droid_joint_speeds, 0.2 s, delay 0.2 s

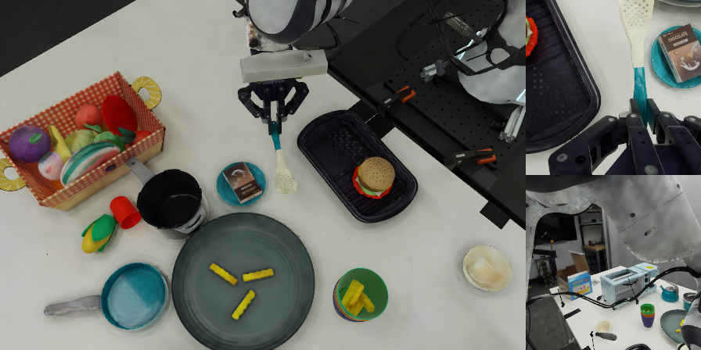R joints -9 18 -22 -135 56 141 46, 452 -196 79, 23 35 -91, 83 -55 0, 15. Camera 764 124 756, -30 -34 -89, -76 65 1

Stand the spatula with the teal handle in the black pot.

[0.01, 0.00, -0.01, 0.01, -0.02, 0.00, 0.04, 1.00]
